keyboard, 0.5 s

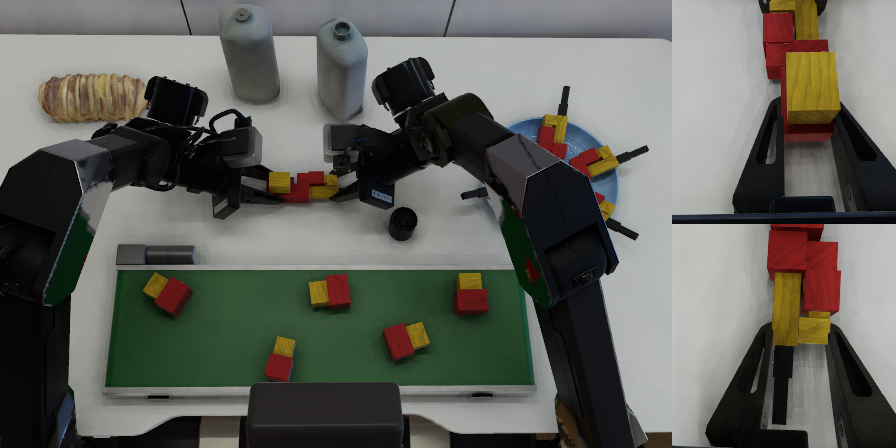R 19 844 375, -67 74 -4, -4 2 100, 32. L -68 845 369, 84 55 -1, 1 -2 -100, 28. Camera 865, 2 94 35, 100 -2 0

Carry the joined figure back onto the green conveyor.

R> a19 r46 s27 x32 L> a20 r46 s28 x28
